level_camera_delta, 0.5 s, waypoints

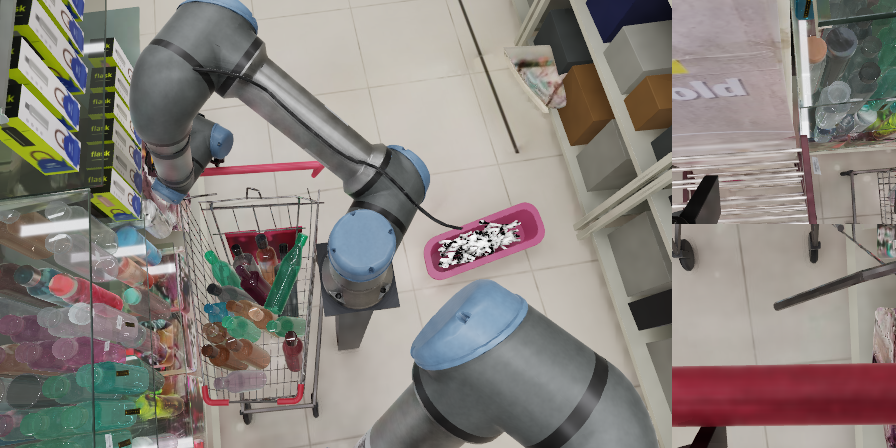R -394 1258 648, 1 100 1, -100 1 -8, 87. L -250 578 -340, -48 88 -6, -10 2 99, 88. Camera 1015, 0 94 35, 100 0 0

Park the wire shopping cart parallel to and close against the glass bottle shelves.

R484498474498495500501
